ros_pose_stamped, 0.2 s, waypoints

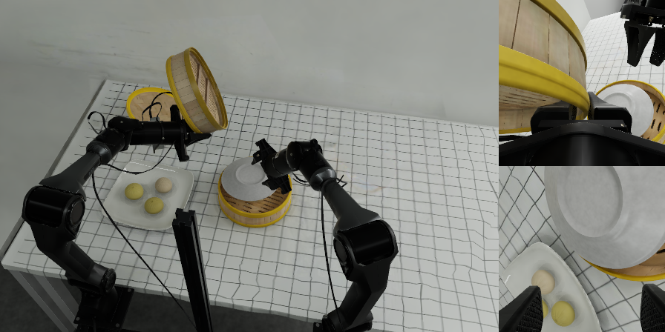R 329 -51 214, 36 47 -81, -56 -58 -59, 51. L 367 105 286, 52 -77 -38, -84 -37 -41, 12. Camera -411 -153 1137, 63 11 -77, 18 -98 0
right_pose: {position: {x: 0.3285, y: -0.0508, z: 0.2140}, orientation: {x: -0.886, y: 0.345, z: -0.088, w: 0.298}}
right_gripper: {position: 0.0514}
left_pose: {position: {x: 0.3671, y: 0.1053, z: 0.2864}, orientation: {x: 0.626, y: -0.544, z: 0.540, w: 0.142}}
left_gripper: {position: 0.0116}

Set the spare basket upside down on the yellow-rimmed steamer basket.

right_pose: {position: {x: 0.3263, y: -0.0407, z: 0.2948}, orientation: {x: -0.879, y: 0.230, z: -0.129, w: 0.397}}
right_gripper: {position: 0.0516}
left_pose: {position: {x: 0.3034, y: 0.0652, z: 0.3064}, orientation: {x: 0.607, y: -0.520, z: 0.565, w: 0.204}}
left_gripper: {position: 0.0000}
